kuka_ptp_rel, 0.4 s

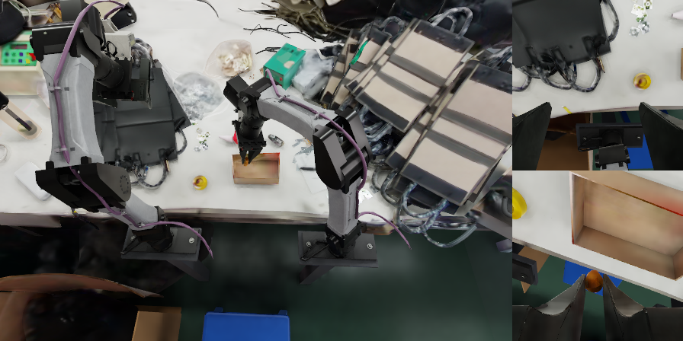R joints 43 108 91 -64 -11 31, 228 20 112, -2 23 -97, 22 -95 -23, 16. L joints 11 86 110 -87 6 11, 276 303 300, 45 -2 -89, -3 -100 1, 87. Camera -198 -39 838, 47 3 -88, 4 -100 -2

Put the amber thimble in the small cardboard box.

R: PTP_REL {A1 1.04, A2 1.49, A3 -6.42, A4 5.26, A5 0.31, A6 2.19}
R: GRIP(0.0)
